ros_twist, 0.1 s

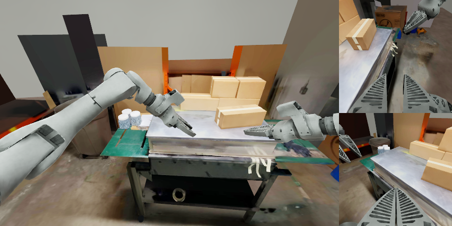R 557 -327 185, 64 51 -58, 63 -78 0, 0. L 571 -71 186, 11 -70 -71, -99 -15 0, 43. Base. Camera 60 28 576, 87 0 -50, -1 -100 -1

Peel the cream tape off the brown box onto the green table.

right_twist: {linear: {x: 0.000, y: 0.000, z: 0.000}, angular: {x: 0.00, y: 0.00, z: 0.00}}
right_gripper: {position: 0.000}
left_twist: {linear: {x: 0.000, y: 0.000, z: 0.000}, angular: {x: 0.00, y: 0.00, z: 0.00}}
left_gripper: {position: 0.045}
cmd_vel: {linear: {x: 0.038, y: -0.030}, angular: {z: 0.00}}
